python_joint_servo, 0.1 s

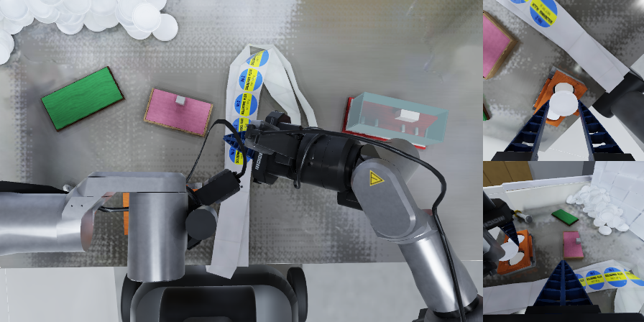R joints -23 -38 21 -95 96 -57 30, 396 -39 103, 23 80 -56, 96 -27 0, 0. L joints -71 39 -75 -113 68 85 57, 265 55 78, 0 0 -100, -84 -54 0, 53. Camera 315 -28 839, 6 -4 -100, -1 -100 4
right.servo_j([-0.395, -0.659, 0.373, -1.663, 1.681, -0.994, 0.532])
right.gripper.move(0.000)
left.servo_j([-1.234, 0.672, -1.306, -1.980, 1.191, 1.479, 1.003])
left.gripper.move(0.053)

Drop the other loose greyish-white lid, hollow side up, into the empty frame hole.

right.servo_j([-0.428, -0.608, 0.406, -1.596, 1.704, -0.978, 0.521])
left.servo_j([-1.210, 0.654, -1.331, -1.944, 1.156, 1.450, 1.018])
left.gripper.move(0.012)
